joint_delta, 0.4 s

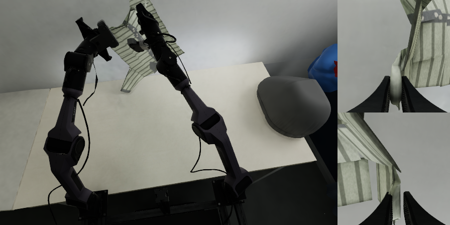R joints 25 130 -150 -77 12 -43, 551 14 570, 86 35 37, -48 29 83, 12. L joints -19 108 -130 12 39 54, 539 174 498, 96 -16 -21, -26 -40 -88, 11. Camera -121 -36 968, 51 -3 -86, -8 -100 -2

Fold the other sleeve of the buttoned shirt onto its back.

R496488489494501511488 L498491497501501492489
